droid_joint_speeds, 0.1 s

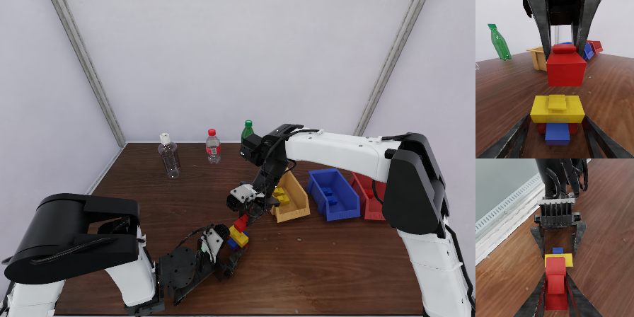R joints 46 127 111 -73 -38 -85, 227 -16 111, -42 44 -79, 74 67 -2, 25. L joints -71 125 30 84 -24 -4, 207 17 38, 68 -71 -18, -72 -69 -2, 72. Camera -80 6 575, 77 0 -63, 0 -100 0

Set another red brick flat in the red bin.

[-0.26, -0.21, -0.20, -0.09, 0.06, -0.16, 1.00, -0.01, -0.02, -0.01, -0.04, -0.01, -0.01, 0.22]
